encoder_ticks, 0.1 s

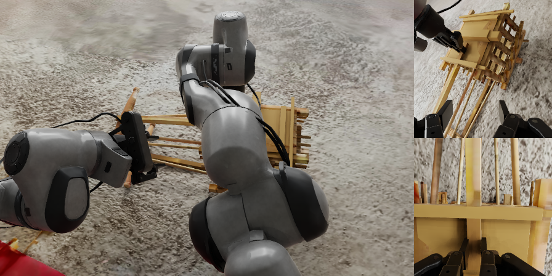R joints 38 51 -36 -54 24 101 -84, 742 -68 259, 7 -5 -100, 100 4 7, 19. L joints -41 -26 12 -160 -25 186 72, 488 82 355, 66 -40 -63, -75 -41 -53, 66. Camera -47 -148 986, 69 14 -71, 20 -98 0
2480,2626,1633,1438,2318,3196,1097,19,1587,1752,2188,230,1766,4163,2864,66

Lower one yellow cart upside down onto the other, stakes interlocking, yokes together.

2457,2649,1649,1472,2331,3177,1103,0,1587,1752,2188,230,1766,4163,2864,66
